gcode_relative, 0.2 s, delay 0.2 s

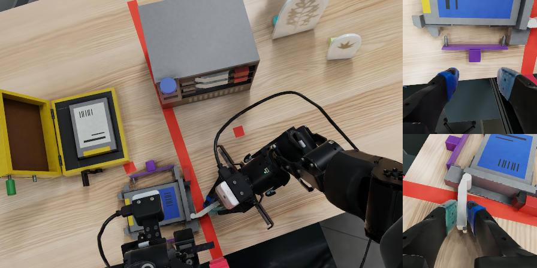R 171 -30 14, -18 84 -51, 98 22 1, 8. L 130 66 54, 8 -2 -100, -12 -99 2, 43. Camera 137 -2 817, 21 -8 -98, -35 -94 0

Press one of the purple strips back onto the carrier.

T1 G91 G1 X0.0 Y0.0 Z0.0 A0.0 B0.0 C0.0 S0.0
T2 G91 G1 X-3.5 Y1.1 Z-14.0 A0.5 B0.8 C0.1 S41.3
